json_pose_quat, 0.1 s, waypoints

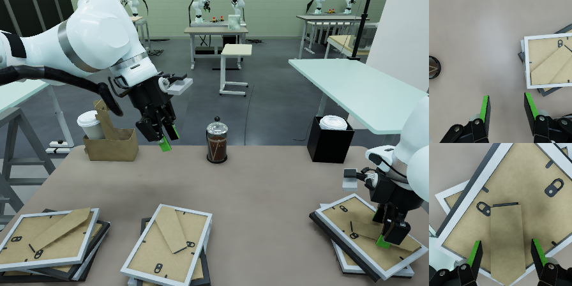R 311 -350 67, 0 0 -100, 92 -40 0, 72. L 470 161 223, -9 -35 -93, -97 25 -1, 52. Camera -68 47 565, 84 0 -54, 0 -100 0
{"right": {"position": [0.311, -0.350, 0.067], "rotation": [0.001, -0.835, -0.550, -0.001], "gripper": 0.072}, "left": {"position": [0.470, 0.161, 0.223], "rotation": [0.145, 0.600, -0.778, 0.115], "gripper": 0.052}}

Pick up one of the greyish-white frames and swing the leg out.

{"right": {"position": [0.312, -0.351, 0.063], "rotation": [0.000, -0.836, -0.549, -0.001]}, "left": {"position": [0.470, 0.161, 0.222], "rotation": [0.143, 0.601, -0.778, 0.114]}}
